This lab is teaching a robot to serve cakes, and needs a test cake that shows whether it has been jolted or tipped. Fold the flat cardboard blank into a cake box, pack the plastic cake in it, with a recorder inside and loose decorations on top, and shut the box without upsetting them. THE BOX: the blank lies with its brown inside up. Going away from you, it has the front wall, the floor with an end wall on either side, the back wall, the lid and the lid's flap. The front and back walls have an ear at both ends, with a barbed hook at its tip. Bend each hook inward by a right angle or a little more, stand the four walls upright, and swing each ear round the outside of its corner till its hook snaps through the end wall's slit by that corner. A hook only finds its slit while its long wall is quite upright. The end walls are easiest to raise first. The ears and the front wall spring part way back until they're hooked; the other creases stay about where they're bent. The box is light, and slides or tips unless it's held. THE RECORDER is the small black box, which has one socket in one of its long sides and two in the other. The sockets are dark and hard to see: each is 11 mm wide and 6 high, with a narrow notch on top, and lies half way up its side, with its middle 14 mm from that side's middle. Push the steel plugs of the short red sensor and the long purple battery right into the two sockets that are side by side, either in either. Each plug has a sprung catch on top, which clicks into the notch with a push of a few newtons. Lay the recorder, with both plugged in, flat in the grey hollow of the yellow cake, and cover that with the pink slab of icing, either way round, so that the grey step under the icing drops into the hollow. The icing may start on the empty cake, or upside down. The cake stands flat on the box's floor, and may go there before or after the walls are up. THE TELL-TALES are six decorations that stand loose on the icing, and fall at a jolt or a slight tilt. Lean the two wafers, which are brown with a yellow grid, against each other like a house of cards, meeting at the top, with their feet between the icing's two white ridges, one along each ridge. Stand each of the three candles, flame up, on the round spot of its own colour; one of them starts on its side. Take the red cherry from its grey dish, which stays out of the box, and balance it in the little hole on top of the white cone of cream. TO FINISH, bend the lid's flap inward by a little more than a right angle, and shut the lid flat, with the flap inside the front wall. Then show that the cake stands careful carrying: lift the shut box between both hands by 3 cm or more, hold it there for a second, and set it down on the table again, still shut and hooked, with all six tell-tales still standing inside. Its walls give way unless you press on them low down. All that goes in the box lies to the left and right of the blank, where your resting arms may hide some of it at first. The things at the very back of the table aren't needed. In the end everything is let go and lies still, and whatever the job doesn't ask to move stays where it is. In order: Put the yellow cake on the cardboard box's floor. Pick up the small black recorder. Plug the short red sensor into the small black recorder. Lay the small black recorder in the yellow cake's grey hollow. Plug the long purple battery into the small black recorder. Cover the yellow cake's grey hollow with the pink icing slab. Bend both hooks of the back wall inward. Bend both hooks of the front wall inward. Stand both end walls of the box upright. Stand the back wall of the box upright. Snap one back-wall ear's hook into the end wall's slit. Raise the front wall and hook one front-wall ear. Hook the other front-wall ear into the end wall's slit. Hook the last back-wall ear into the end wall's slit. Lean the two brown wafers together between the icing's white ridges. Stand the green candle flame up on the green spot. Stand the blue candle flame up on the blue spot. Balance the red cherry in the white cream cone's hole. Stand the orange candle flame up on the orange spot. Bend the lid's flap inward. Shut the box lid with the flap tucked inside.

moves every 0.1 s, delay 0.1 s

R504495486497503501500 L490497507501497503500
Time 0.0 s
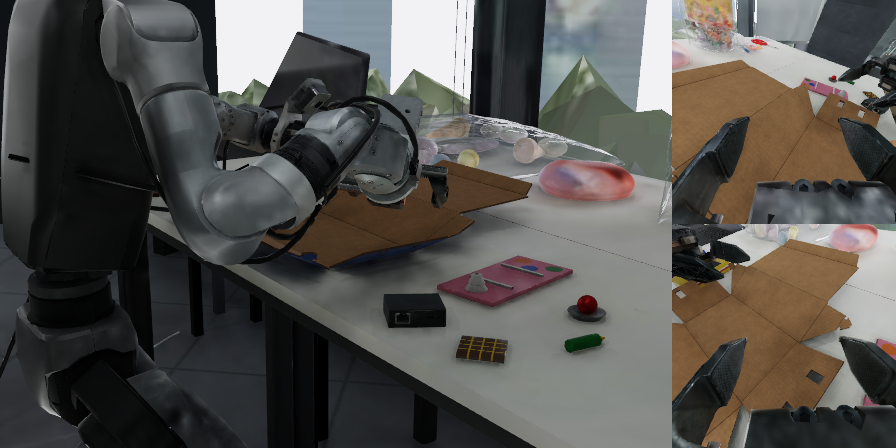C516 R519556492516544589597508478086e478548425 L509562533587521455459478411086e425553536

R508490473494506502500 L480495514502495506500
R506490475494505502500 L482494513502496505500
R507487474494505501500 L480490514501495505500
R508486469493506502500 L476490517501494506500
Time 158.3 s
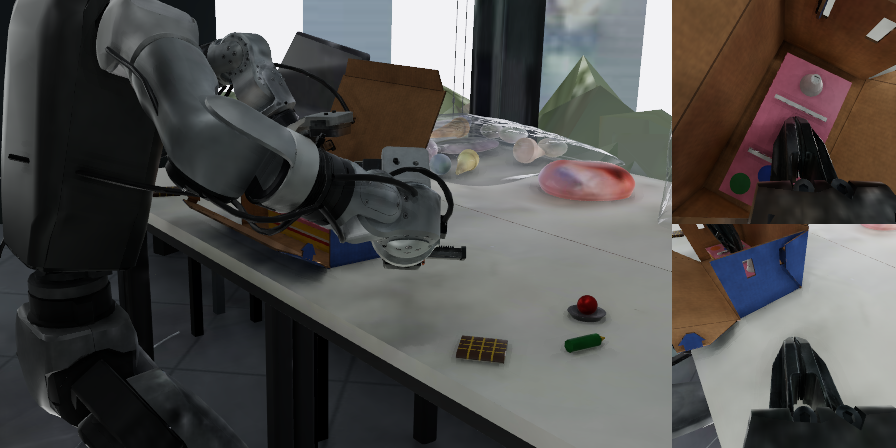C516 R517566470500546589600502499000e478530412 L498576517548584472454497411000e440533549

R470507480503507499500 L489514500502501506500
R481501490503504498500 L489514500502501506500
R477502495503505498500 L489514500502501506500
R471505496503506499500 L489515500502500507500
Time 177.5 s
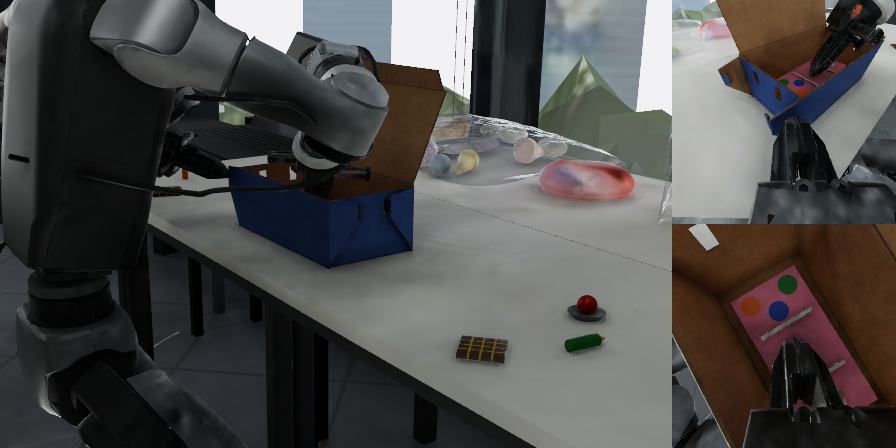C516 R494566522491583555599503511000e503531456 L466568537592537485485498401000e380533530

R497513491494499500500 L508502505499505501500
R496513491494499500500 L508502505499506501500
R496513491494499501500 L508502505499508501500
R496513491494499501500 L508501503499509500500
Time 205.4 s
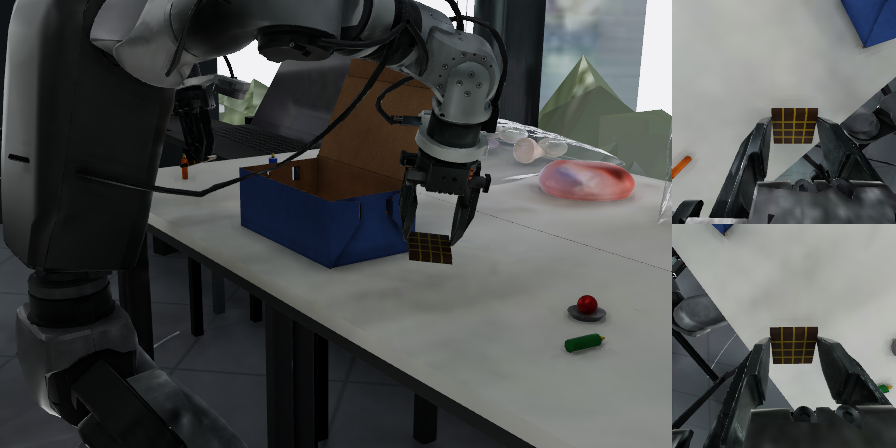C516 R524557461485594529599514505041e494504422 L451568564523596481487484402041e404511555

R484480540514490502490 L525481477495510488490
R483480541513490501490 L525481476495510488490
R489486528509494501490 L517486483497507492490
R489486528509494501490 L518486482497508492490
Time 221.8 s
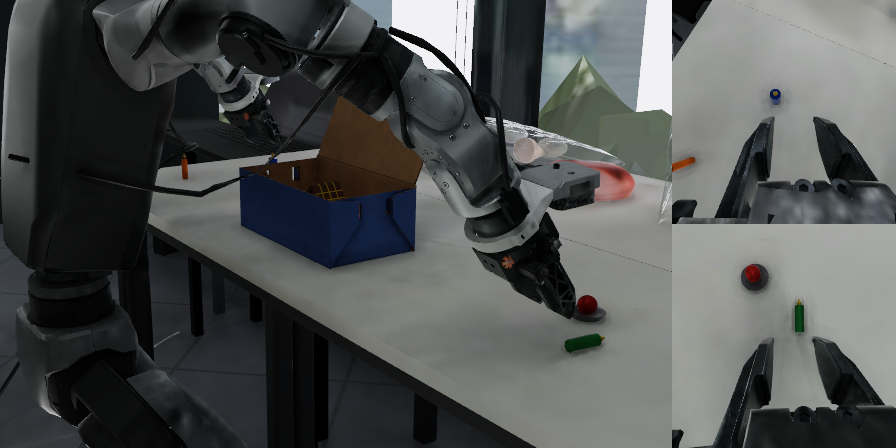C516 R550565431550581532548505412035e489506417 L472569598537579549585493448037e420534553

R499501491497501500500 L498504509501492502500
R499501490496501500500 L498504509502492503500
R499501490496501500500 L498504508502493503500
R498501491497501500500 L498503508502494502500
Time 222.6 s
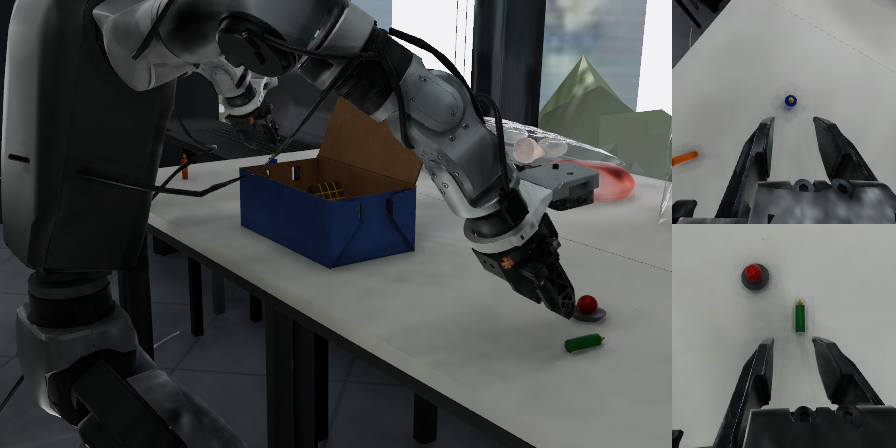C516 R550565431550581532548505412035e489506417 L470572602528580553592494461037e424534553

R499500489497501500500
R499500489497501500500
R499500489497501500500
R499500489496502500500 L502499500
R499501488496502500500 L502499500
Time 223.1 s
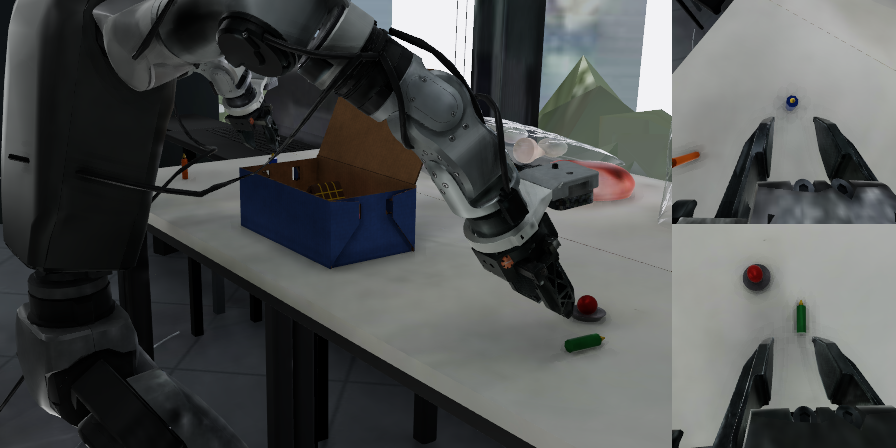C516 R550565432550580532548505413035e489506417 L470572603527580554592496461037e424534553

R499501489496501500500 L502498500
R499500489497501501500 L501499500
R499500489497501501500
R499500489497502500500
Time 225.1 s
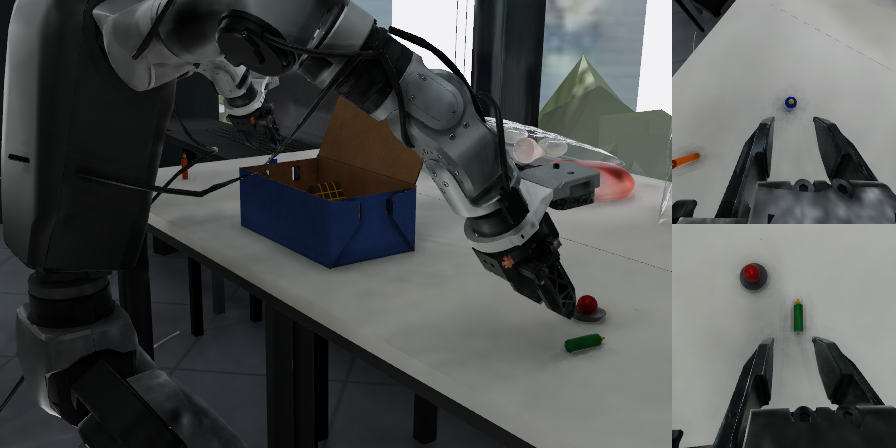C516 R550565431550581531547505412035e489506417 L470571603527580554592496460037e424534553

R499501492
R499501492
R499501492
R499500494
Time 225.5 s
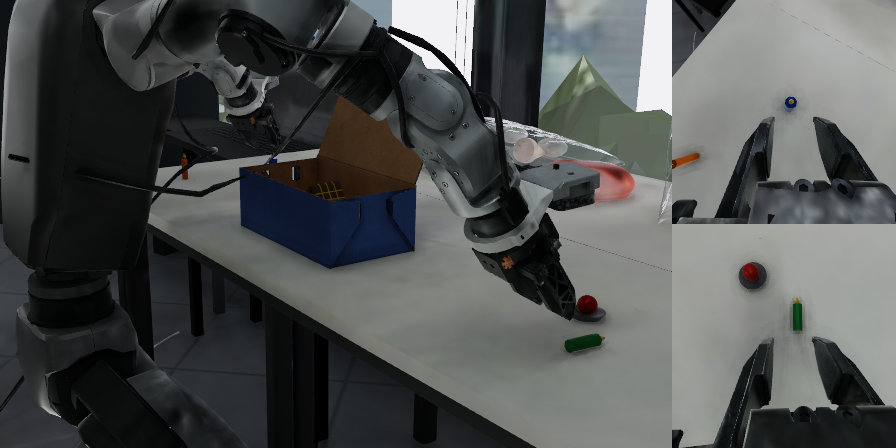C516 R550565430550581531547505412035e489506417 L470571603527580554592496460037e424534553

R499500494
R499500494
R499500495
R499500495
R499500495
R499500495
R499500495
R499500495
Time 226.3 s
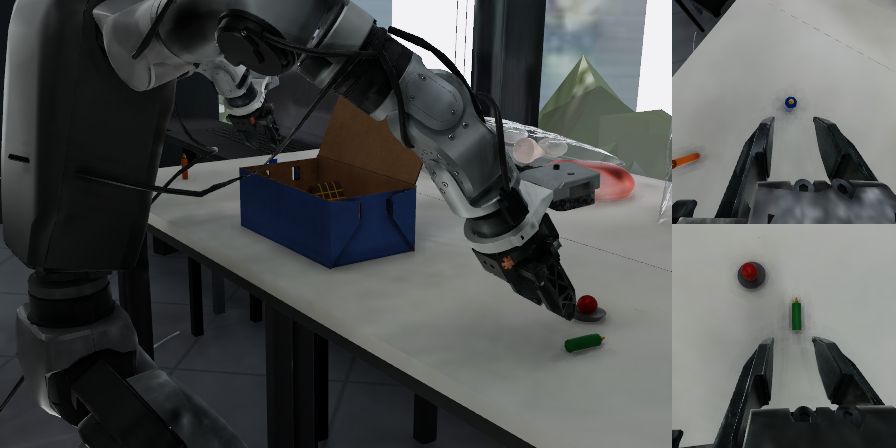C516 R550565430550581531547504412035e489506417 L470571603527580554592496460037e424534553

R500500496
R500500498
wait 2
R505508500 L502506505500505500500
R509514500 L504512510500509500500
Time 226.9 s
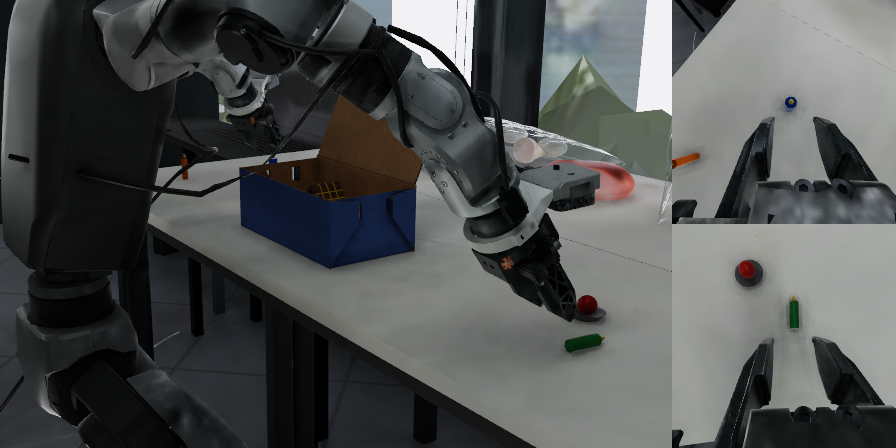C516 R550566429550581530547503412035e489507417 L471572603528579554591496459037e424534553

R512516500 L502514513501510501500
R509511500 L500510511501507501500
R507508501 L500509509501504501500
R506507502 L501507508
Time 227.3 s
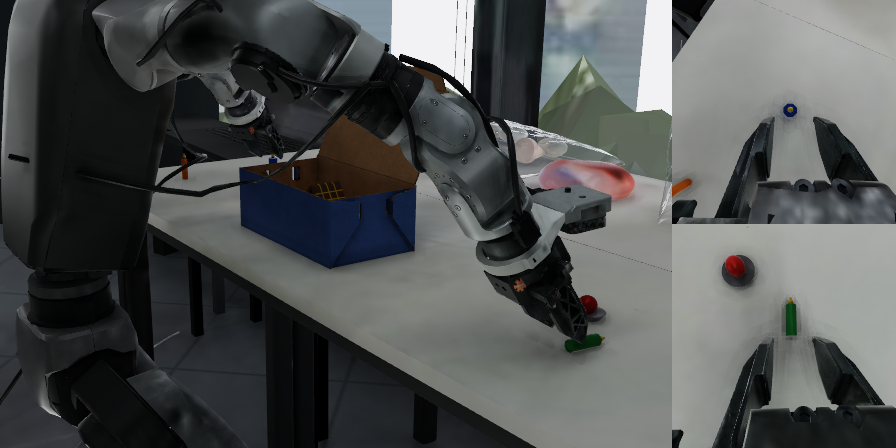C516 R553570430550582529547503412035e492512418 L472576606533580550586496450037e425532554

R505507503 L501507508
R505507502 L502507506
R504507503 L502506506500501500500
R504507503 L502506506
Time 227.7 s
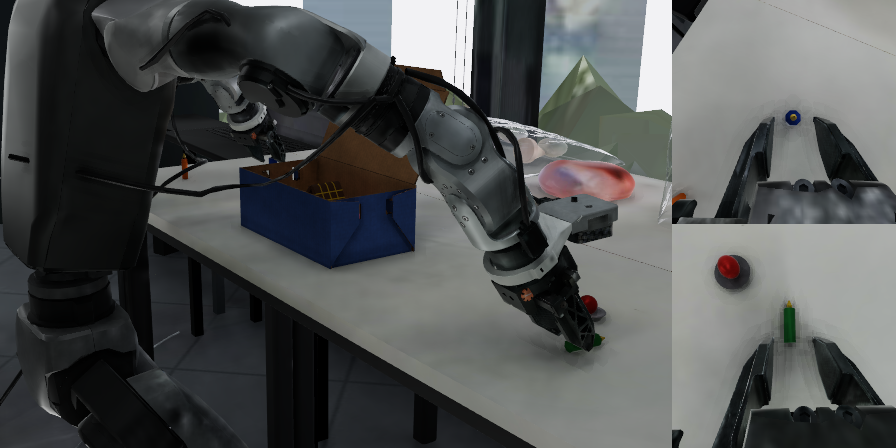C516 R555573430551581529547502412035e493515419 L473579608534580550586496449037e428531554

R503506502 L501506505
R502504502 L500503504
R501502502 L499500503
R500501503
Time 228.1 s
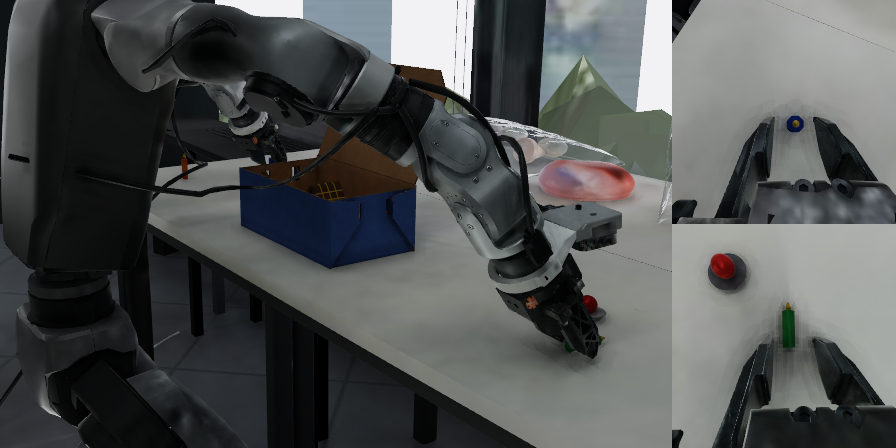C516 R556574430551581528546502411035e494517420 L473580609534580550585496448037e430530554

R500501503 L501498501
R500501503 L501498501
R500501503 L501498501
R500502503 L501498501
R500502503 L501498501
R500501503
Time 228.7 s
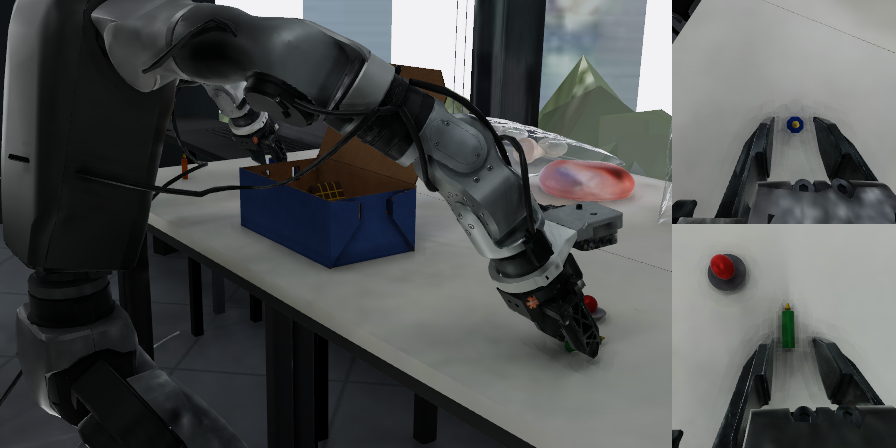C516 R556574430551581528546502411035e494517420 L473580609534580550585496448037e430530554

R500501503
R499501503
R500501503
R499501503
R500501503
R500501503
R500501503
R499501503
R499501503
R499501503
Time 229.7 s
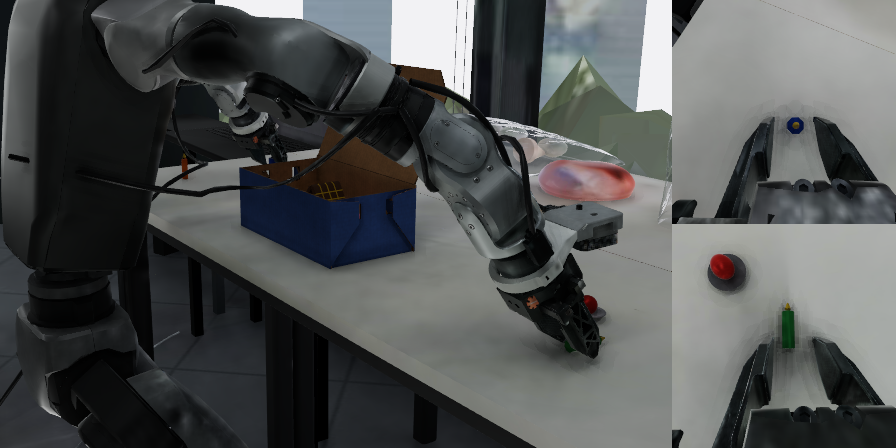C516 R556574430551581529547502411035e494517420 L473580609534580550585496448037e430530554

R500501502
R500501502
R500501502
R500501503
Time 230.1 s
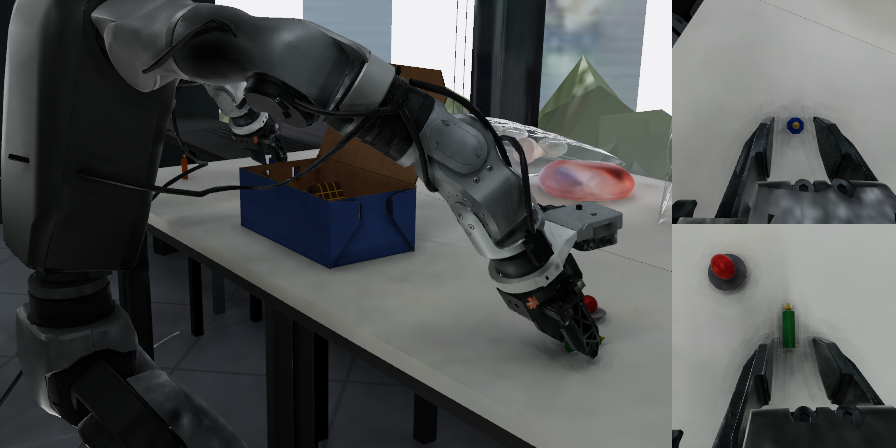C516 R556574430551581528546502411035e494517420 L473580609534580550585496448037e430530554

R500501503
R499501503
R500501503501500501471 L500500500500500500470
R500501503501500500471 L500500500500500500470
R500501502501500500485 L500500500500500500483
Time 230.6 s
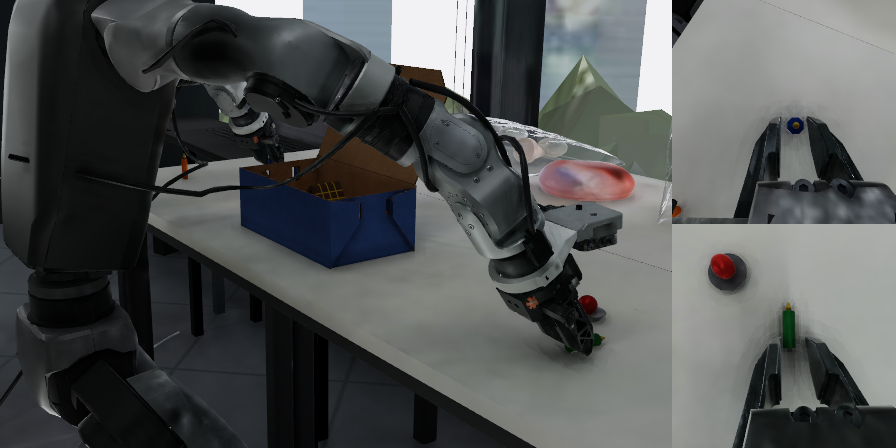C516 R556574430550582528546502411016e494517420 L473580609534580550585496448018e430530554

R499501503501500500495 L500500500500500500494
R499501503501500501495 L500501500500500500494
R499501503501500501495 L500500500500500500494
R499501503
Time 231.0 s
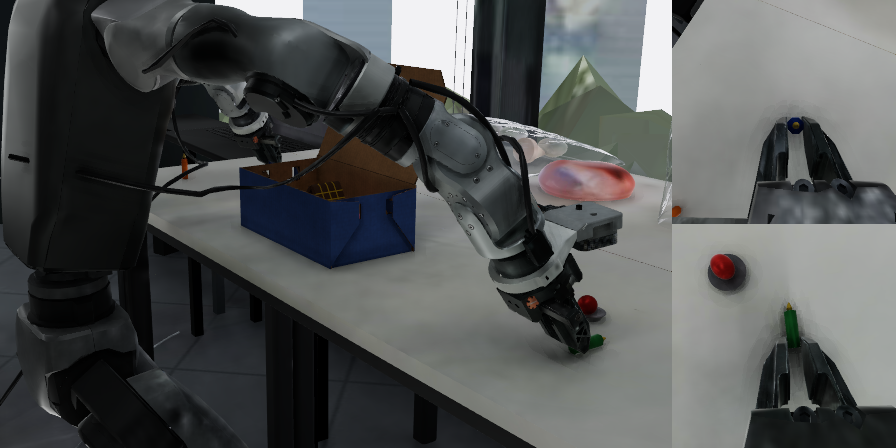C516 R556574430551581528546502411011e494517420 L473580609534579550585496448013e430530554

R499501502
R499501502
R499501503
R499501503
R499501503
R499501503
R499501503
R499501503
R499501503
R499501503
R499501503
R499501502
R500501502
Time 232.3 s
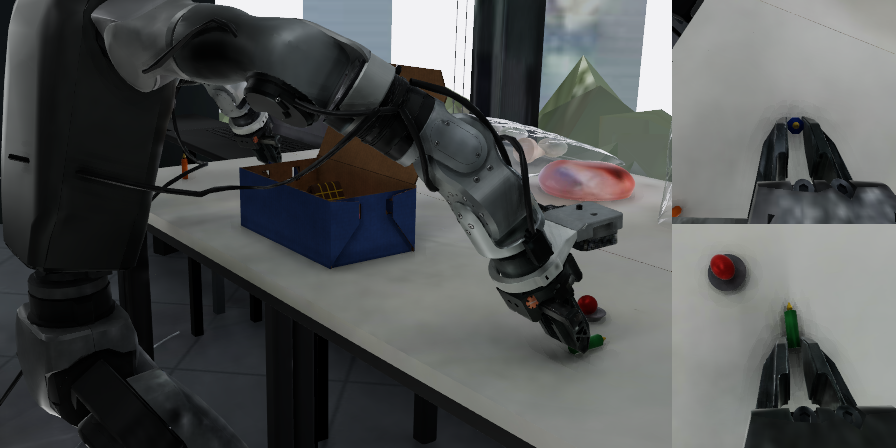C516 R556574430551582528546502411011e494517420 L473580609534580550585496448013e430530554

R500501502
hold
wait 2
L500492498500501500490
L500483497500502500490
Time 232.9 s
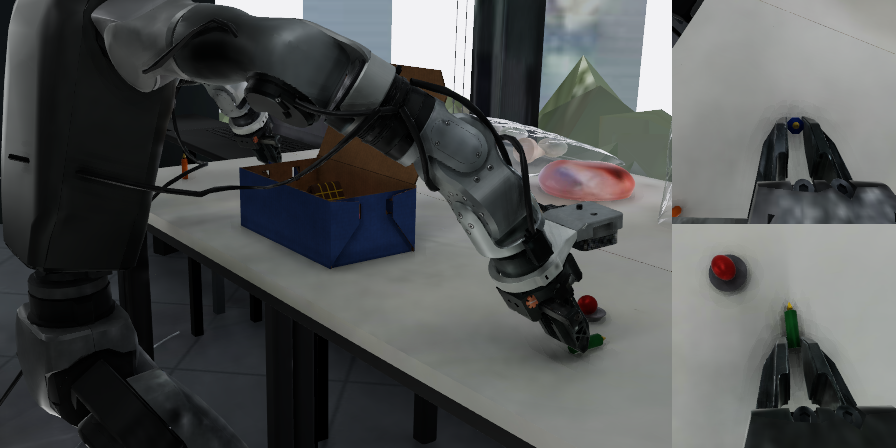C516 R556574431550582528546503411011e494517421 L473580609534580550585497448013e429530554

L503481487500509500490
L505484479500516500490
L509485469500521500490
L511483465499523499490
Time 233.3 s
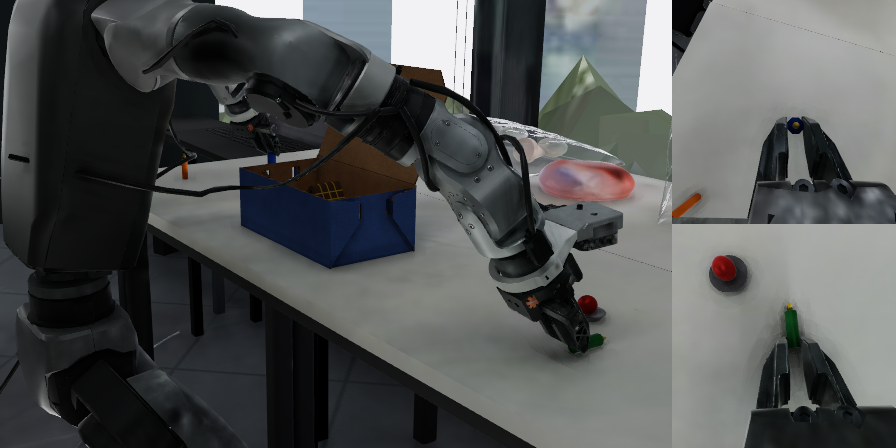C516 R556574431550581529546503411011e494517421 L473574605538580547579499438013e425529555

L512483460499523499490
L511483460499523499490
L508488471499516499490
L507487472499514499490
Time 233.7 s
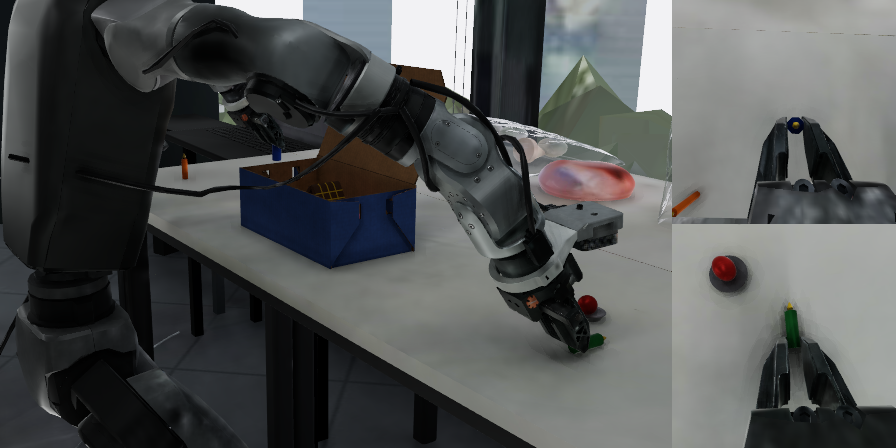C516 R556574431550581529546503411011e494517421 L477569593549580535559498419013e419528555

L507487468499515499490
L505488472499514499490
L506487470499514499490
L506487467499515499490
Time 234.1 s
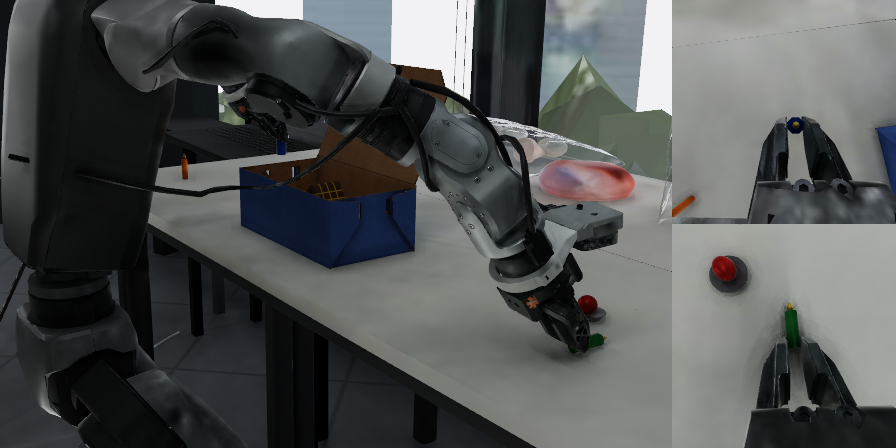C516 R556574431551581529546503411011e494517421 L479565583555580525544498410013e416526556

L506488470499514499490
L506487469499514499490
L506487466499516500490
L505488469499514500490
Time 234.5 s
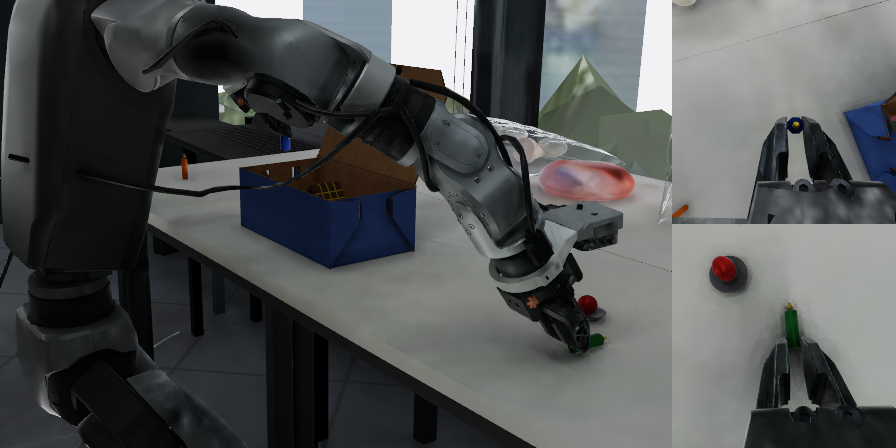C516 R556574431551581529546503411011e494517421 L482561572559580514526498404013e416525556

L505490468499515500490
L506490464498516500490e502489502
L506491469498514500490e502487502
L506493467498515500490
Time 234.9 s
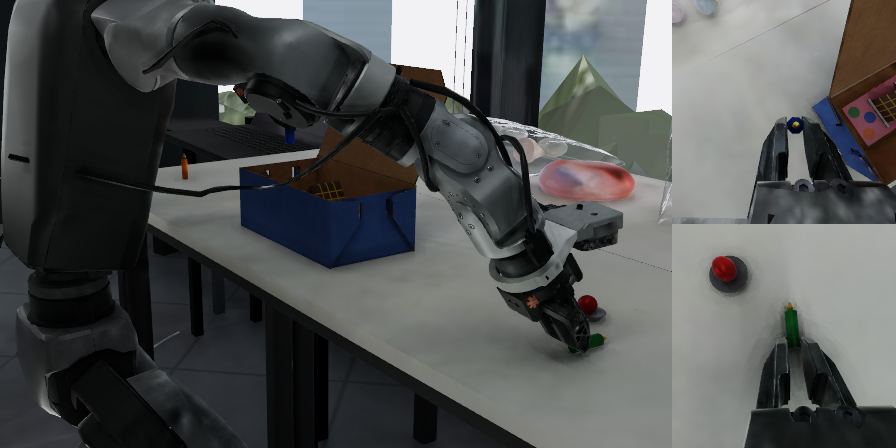C516 R556574431551581529546503411011e494517421 L484556561560580503507498400013e418523557

L507494463498517500490
L506494470498514499490
L505496468498515500490
L506496466499517500490e510492501
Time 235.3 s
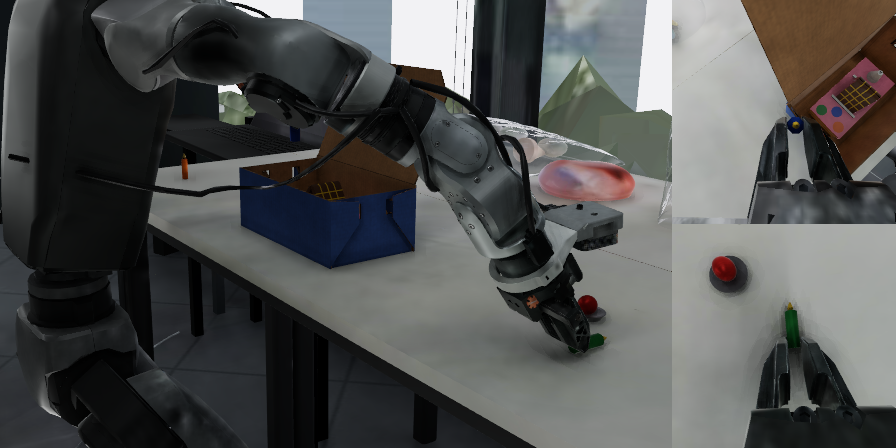C516 R556574431551581529546503411011e494517421 L487554550560579491488497401013e420520557

L505496475499513500490e507490501
L505499476499513500490
L506501470498517500490
L508501467500521499490
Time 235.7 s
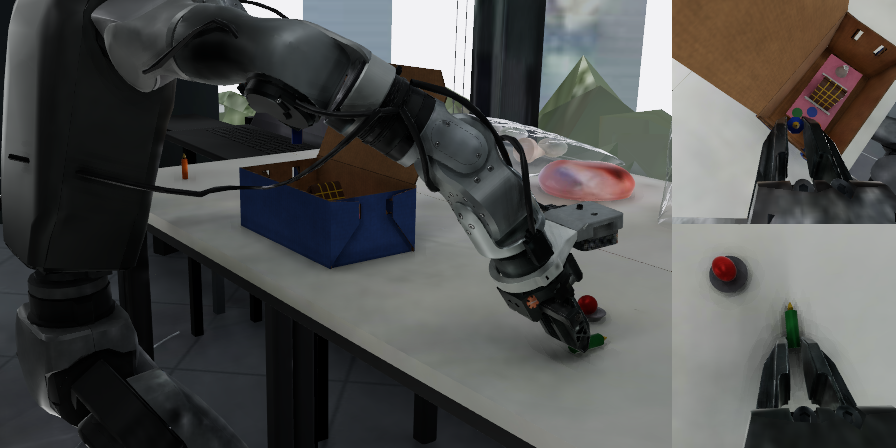C516 R556574431551581529546503411011e494517421 L488553539556580478469496405013e423518557

L508504470500521499490
L507513478501517499490
L506518486500512499490
L505515493500507499490
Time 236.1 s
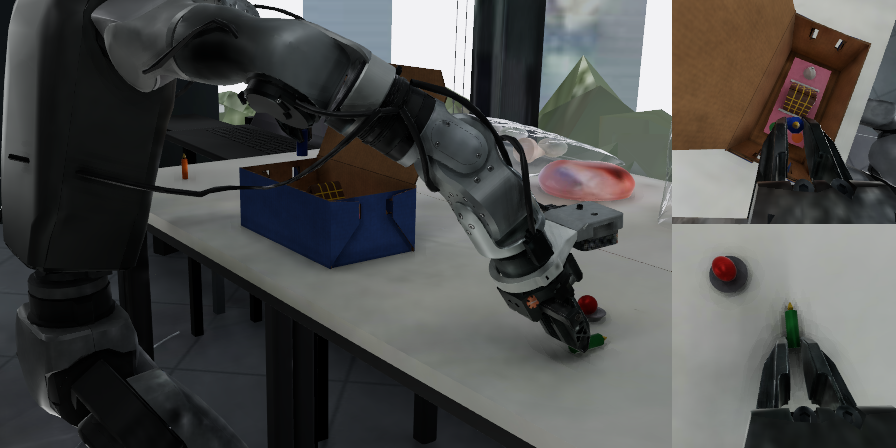C516 R556574431551581529546503411011e494517421 L490556529549580465447496416014e428519557

L504513498500503499490
L504512500
L504511501
L504509501
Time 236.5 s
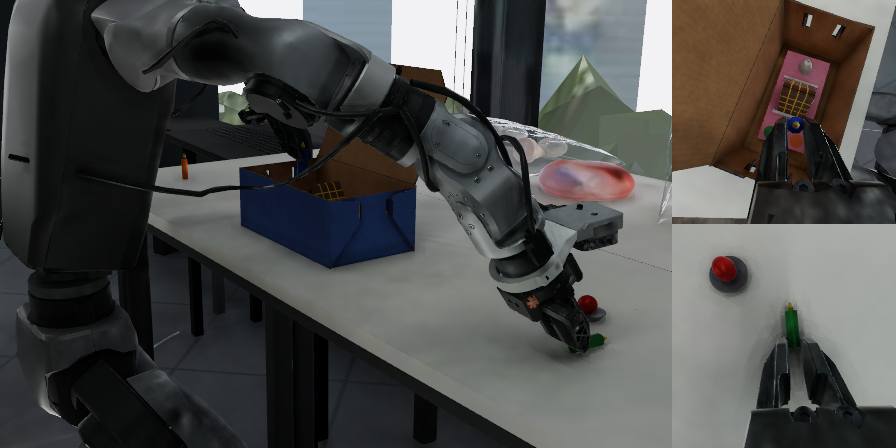C516 R556574431551581529546503411011e494517421 L490561527546580463442496418014e428521556

L504507502
L504507502
L504507502
L504507502
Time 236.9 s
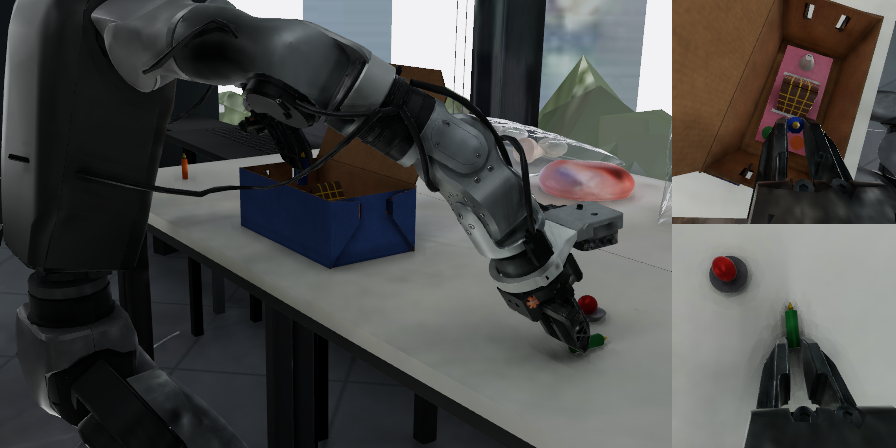C516 R556574431551581529546503411011e494517421 L490564527546580463442496419014e428522556

L504504502
L504501501
L504500501
L503499501
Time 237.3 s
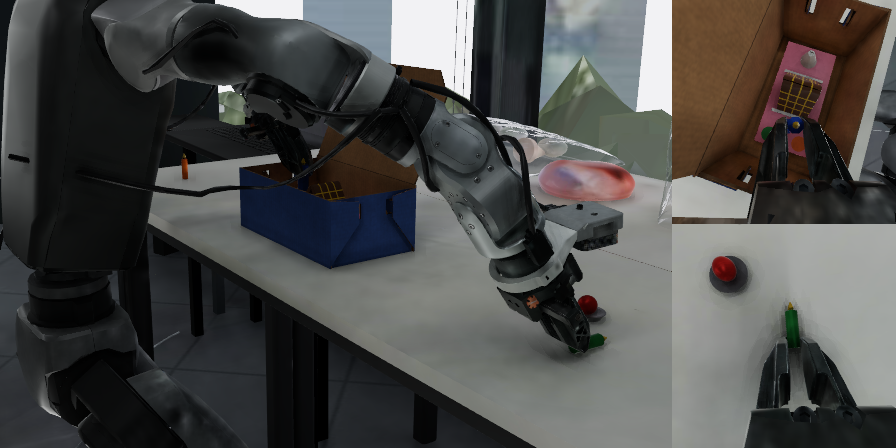C516 R556574431551581529546503411011e494517421 L490566527547580463442496419014e428523556

L503499501
L503499502
L503499502
L503499502
L503499502
L503499502
L503499501
L503498501
L502499500
hold
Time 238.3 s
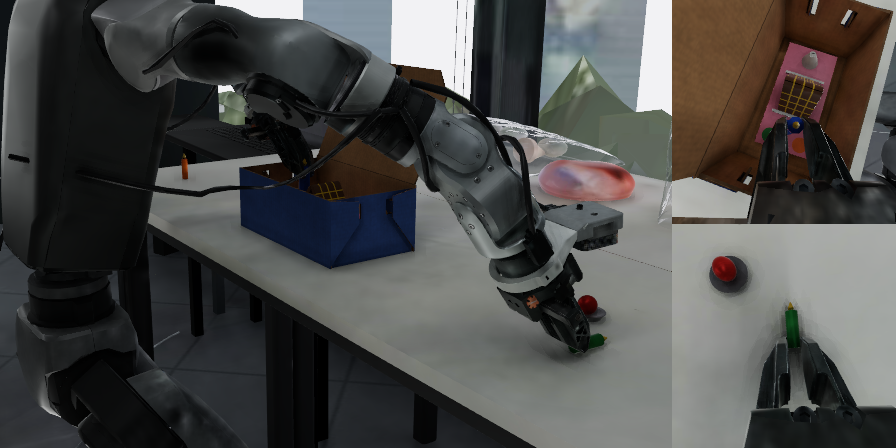C516 R556574431551581529546503411011e494517421 L491566527547580463443496418014e428524556

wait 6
L500504501
L500508502
L499510502
L499511501
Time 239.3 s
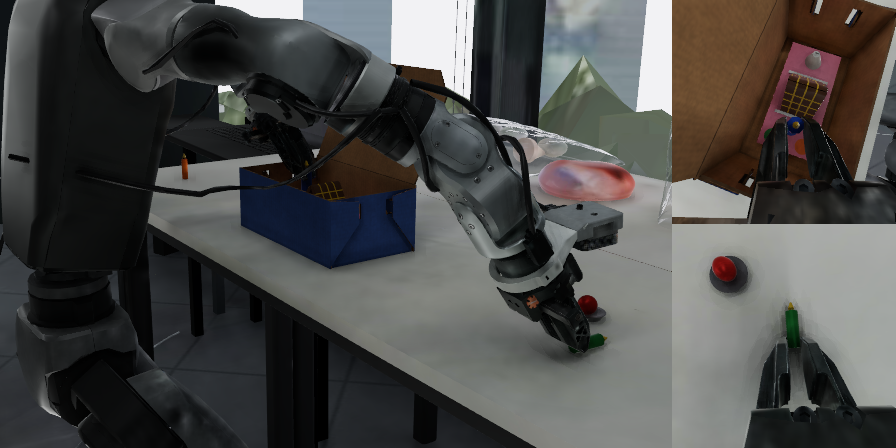C516 R556574431551581529546503411011e494517421 L491567528548579463443497418014e427525556

L499509500
L499509500
L499509500
L499507500
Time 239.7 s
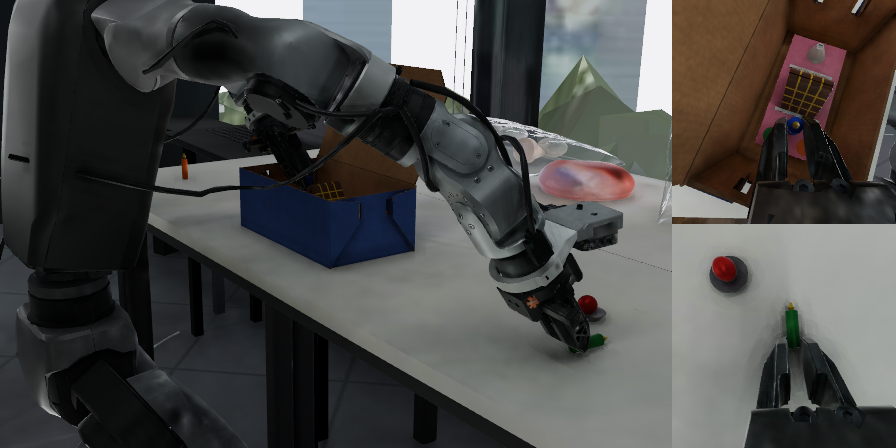C516 R556574431551581529546503411011e494517421 L491570528548579463443497418014e427526556

L499504500
L499502499
L499502499
L498502499
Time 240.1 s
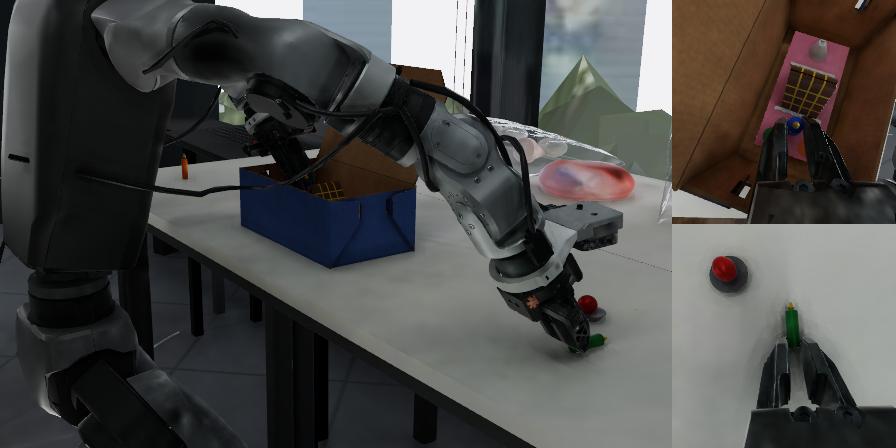C516 R556574431551581529546503411011e494517421 L491571528548579463443497418014e427526555

L498502500
L498501499
hold
hold
L498501499
L498501499
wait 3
L499501500500500500514
L500501500500500500509
L500501500500500499506
hold
hold
